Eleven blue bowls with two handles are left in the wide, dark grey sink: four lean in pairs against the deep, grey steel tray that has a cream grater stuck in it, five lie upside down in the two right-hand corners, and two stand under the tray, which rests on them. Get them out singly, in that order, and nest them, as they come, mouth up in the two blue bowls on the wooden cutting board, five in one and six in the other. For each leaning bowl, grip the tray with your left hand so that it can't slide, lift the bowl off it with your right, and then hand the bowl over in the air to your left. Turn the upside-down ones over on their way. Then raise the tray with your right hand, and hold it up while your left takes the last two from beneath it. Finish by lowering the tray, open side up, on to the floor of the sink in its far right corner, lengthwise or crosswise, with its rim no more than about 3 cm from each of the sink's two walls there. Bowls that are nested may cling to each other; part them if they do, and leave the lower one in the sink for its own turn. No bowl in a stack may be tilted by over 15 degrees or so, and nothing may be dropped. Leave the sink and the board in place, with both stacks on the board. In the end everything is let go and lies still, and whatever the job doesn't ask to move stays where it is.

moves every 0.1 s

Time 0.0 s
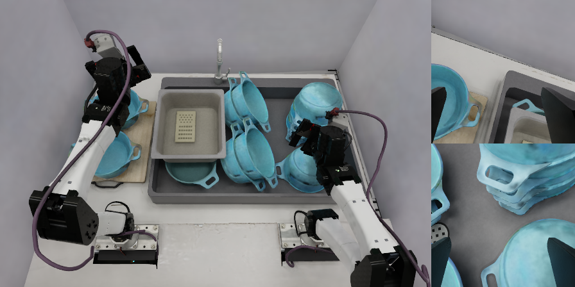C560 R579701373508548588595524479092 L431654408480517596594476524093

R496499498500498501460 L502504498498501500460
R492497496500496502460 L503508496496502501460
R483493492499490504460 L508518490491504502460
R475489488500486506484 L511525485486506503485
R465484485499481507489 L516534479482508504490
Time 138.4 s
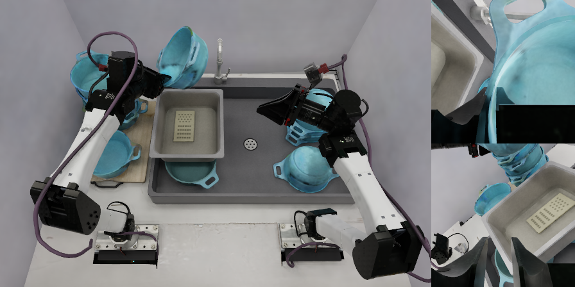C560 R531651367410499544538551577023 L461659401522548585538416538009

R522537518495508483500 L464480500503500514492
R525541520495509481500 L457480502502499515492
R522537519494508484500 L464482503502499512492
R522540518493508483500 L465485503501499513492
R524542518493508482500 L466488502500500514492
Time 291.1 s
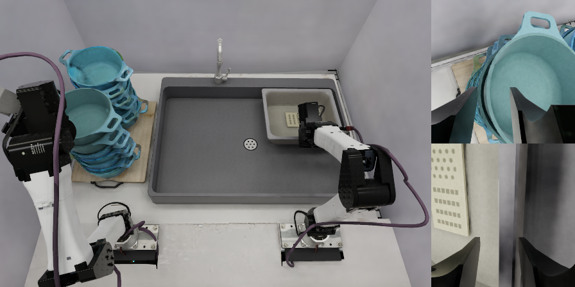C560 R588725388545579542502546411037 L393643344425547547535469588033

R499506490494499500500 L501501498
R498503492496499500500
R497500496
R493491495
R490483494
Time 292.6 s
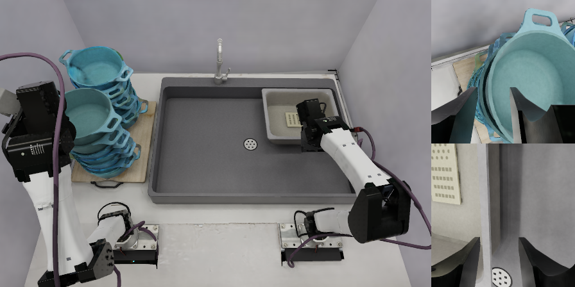C560 R582706373544582537501541409037 L393643344426548547536469588033

R498483489
R499484492
R499486493
R499489496
R498488496
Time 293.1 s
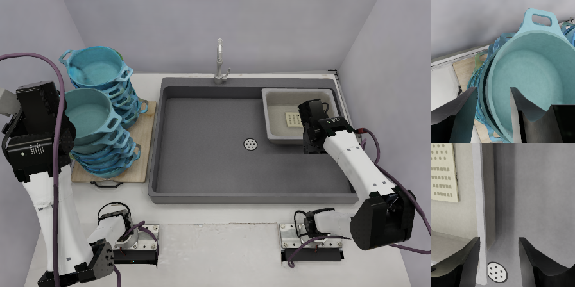C560 R582703369544582536501540408037 L393643344426548547536469588033

R498488496
R498487497
R498489498
R498491500
R498493502
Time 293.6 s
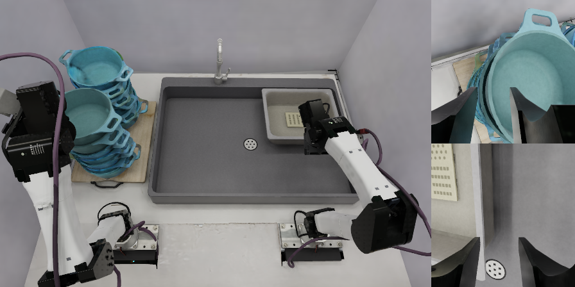C560 R582701368545582536501540408037 L393643344426548547536469588033

R498494502
R498493503
R498494503
R499496502
R500498501
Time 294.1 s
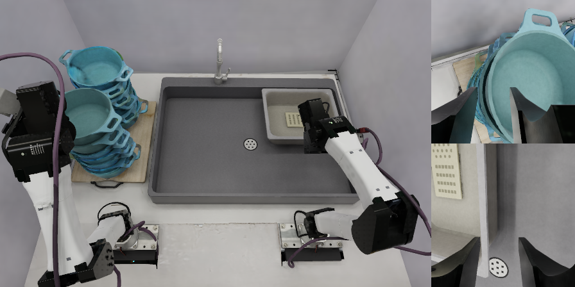C560 R582700368545581538502541409037 L393643344426548547536469588033

hold
hold
hold
hold
hold
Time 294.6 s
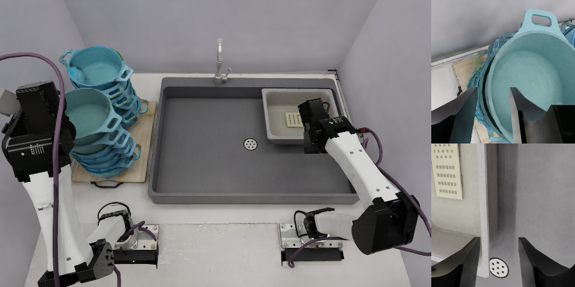C560 R582699368545581538502542409037 L393643344426548547536469588033

hold
hold
hold
hold
hold
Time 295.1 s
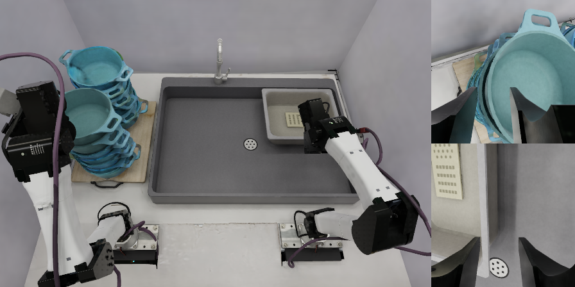C560 R582699368545581538502542409037 L393643344426548547536469588033

hold
hold
hold
hold
hold
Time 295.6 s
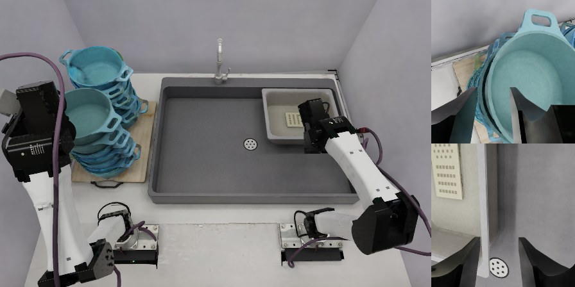C560 R582699368545581538502542409037 L393643344426548547536469588033

done
